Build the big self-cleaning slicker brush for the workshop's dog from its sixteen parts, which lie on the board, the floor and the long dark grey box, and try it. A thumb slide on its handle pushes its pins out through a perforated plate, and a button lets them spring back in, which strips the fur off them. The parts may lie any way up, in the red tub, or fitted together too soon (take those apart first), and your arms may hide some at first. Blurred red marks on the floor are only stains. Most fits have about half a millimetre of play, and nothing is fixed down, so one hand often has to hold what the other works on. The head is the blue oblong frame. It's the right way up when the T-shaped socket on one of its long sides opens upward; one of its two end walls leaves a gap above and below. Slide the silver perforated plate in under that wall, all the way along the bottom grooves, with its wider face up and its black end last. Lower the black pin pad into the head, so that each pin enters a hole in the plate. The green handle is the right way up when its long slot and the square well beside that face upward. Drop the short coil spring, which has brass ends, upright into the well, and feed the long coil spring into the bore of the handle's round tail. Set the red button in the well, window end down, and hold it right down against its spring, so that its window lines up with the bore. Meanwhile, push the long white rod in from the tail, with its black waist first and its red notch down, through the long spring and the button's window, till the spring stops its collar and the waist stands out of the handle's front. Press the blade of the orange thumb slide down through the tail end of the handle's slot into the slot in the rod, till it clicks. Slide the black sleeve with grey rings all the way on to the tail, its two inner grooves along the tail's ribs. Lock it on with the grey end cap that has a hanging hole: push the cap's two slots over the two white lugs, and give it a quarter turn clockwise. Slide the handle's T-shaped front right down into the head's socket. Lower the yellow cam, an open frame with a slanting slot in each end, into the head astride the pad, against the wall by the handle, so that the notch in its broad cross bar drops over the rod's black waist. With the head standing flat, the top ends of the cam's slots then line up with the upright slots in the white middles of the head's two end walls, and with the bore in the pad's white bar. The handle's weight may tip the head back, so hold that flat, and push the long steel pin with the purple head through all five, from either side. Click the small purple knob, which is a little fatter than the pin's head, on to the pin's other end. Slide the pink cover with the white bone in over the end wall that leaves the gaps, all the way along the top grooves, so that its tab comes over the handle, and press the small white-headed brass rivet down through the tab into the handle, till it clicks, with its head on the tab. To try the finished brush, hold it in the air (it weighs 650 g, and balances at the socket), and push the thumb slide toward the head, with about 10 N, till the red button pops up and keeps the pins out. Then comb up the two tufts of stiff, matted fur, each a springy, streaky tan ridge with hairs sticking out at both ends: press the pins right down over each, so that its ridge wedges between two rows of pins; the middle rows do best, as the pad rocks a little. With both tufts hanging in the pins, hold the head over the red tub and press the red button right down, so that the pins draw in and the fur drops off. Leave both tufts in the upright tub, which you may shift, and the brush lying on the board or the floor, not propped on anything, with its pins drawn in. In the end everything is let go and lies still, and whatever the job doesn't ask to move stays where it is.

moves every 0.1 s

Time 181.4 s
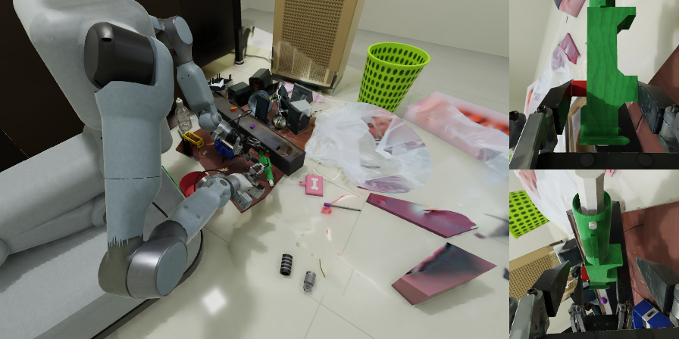C547 R505690419552544573452586482068e446607292 L511686438581538456451585483057e417582503

R504503504
R502502504
R503504505
R503504506
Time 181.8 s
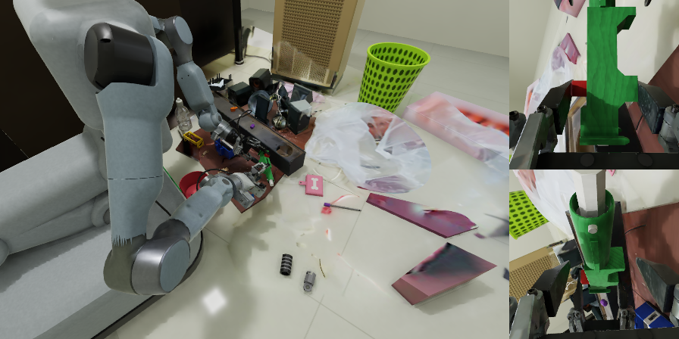C547 R507691421553544573452586482068e447609294 L511686438581538456451585483057e417582503

R504504505
R503504505
R502502503
hold
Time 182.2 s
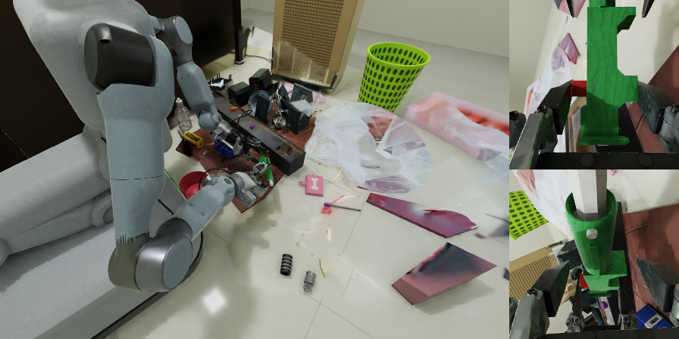C547 R508692423553544573452586482068e447610295 L511686438581538456451585483057e417582503

hold
hold
R499500500500500500460
R499500500500500500460
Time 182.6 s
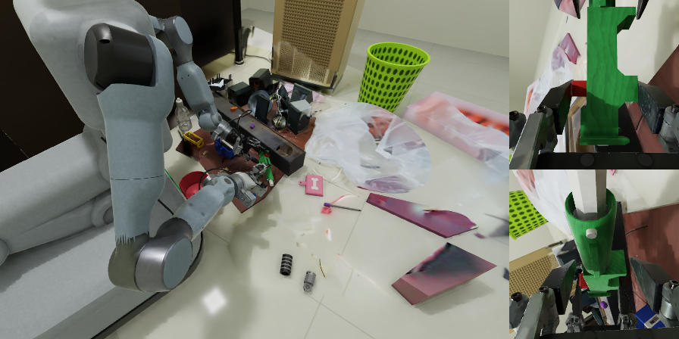C547 R508692423552544573452586482050e447610295 L511686438581538456451585483057e417582503

R499500500500500500460
R500500500500500500460
R500500500500500500460
R500500500500500500460
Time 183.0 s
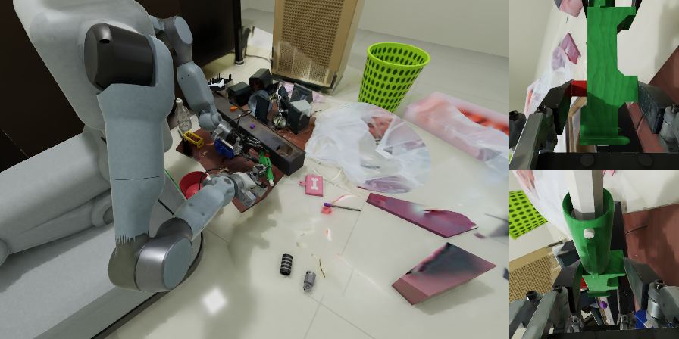C547 R508692423552544573452586482043e447610295 L511686438582538456451585482057e417582503

hold
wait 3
L500500500500500500530
L500500500500500500530
L500500500500500500526
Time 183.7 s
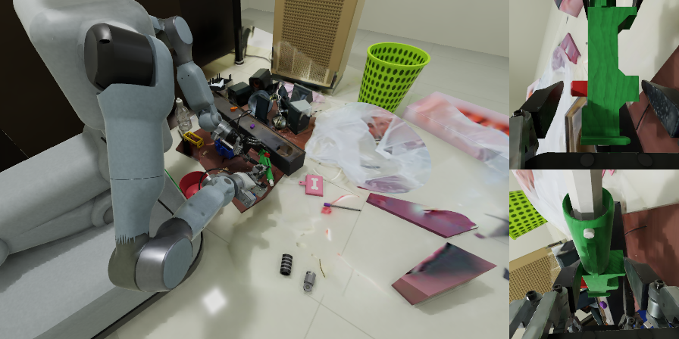C547 R508692423552544573452586482043e447610295 L511686438582538456451585482081e417582503

L500500500500500500509
hold
hold
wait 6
L488495506
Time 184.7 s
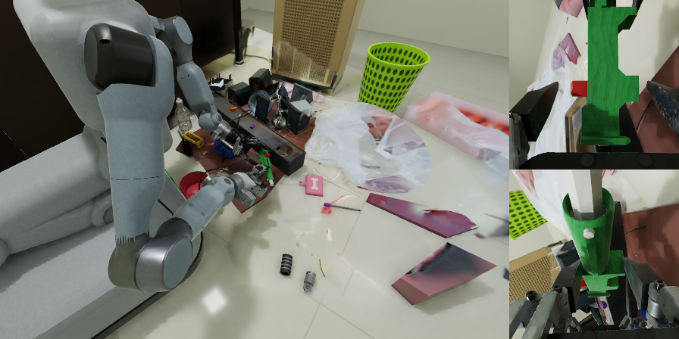C547 R508692423552544573452586482043e447610295 L510686439582537456451586482086e416581504

L476489512
L475484519499498503500
L480479520498497505500
L495470523496493509500
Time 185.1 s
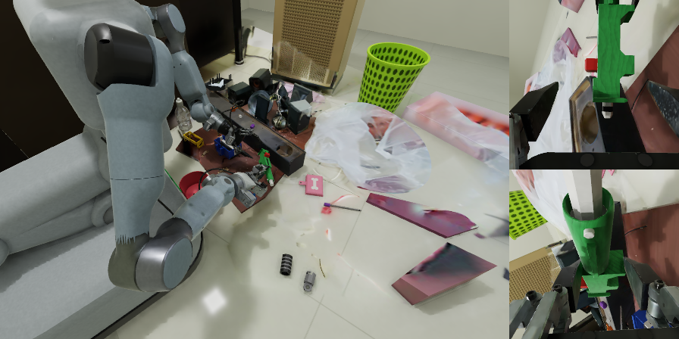C547 R508692423552544573452586482043e447610295 L502679447581542459447582478086e409572511

L506467525495490513500
L513461523494490512500
L514460524494490512500
L512462525495490512460
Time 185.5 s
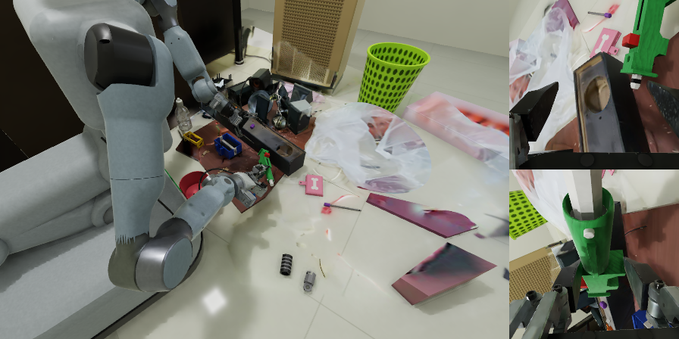C547 R508692423552544573452586482043e447610295 L507667460577555467436567463080e404556517

L512461525495490512460
L510463525495490512469
L510464525495490511488
L508466525495489511500
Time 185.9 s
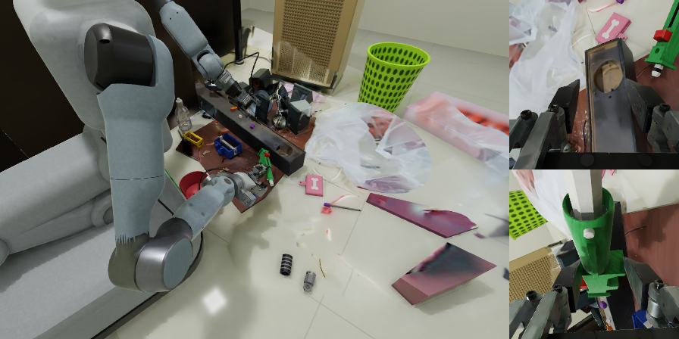C547 R508692423552544573452586482043e447610295 L510654471569567474432550447045e399541519

L507467525496489512500
L505468524496489512500
L505468524496488511500
L502471525497487511500
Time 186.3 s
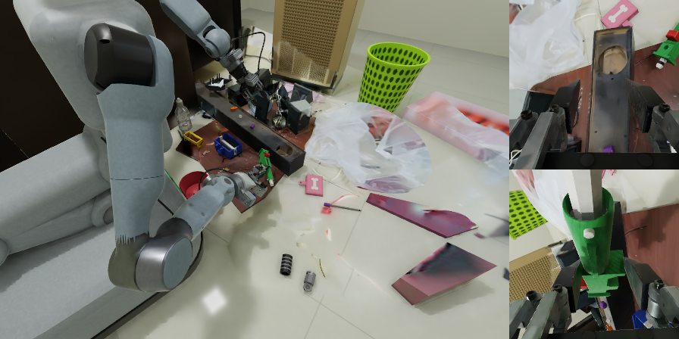C547 R508692423552544573452586482043e447610295 L511645481561577479434535434045e395532519

L501473525497488511500
L498474524497488511500
L498475525498487511500
L496477523498487511500e505474492
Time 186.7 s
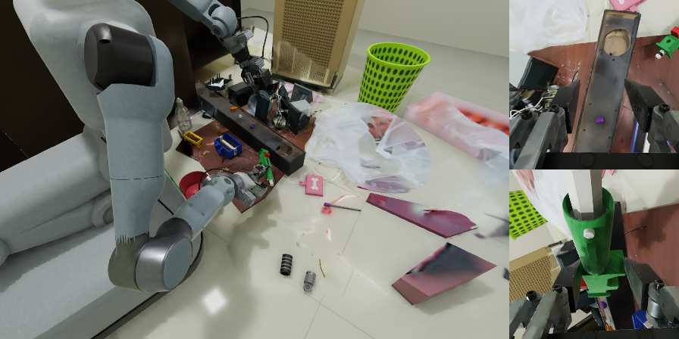C547 R508692423552544573452586482043e447610295 L510636491549586486443519420045e394524518

L494479522498487511500e508470489
L489482525499487511500
L487484525500486511500
L485487523500486511500e509473487
